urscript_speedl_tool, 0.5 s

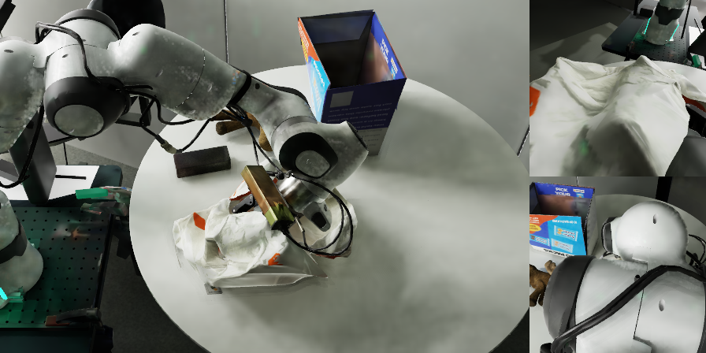R -53 1130 771, -67 69 -29, -42 -3 91, 88. Camera 1179, 0 76 65, 100 -1 0

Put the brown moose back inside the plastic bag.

speedl(in_tool([-0.049, 0.032, -0.118, -0.01, -0.12, 0.38]), a=5)
rq_move(1)
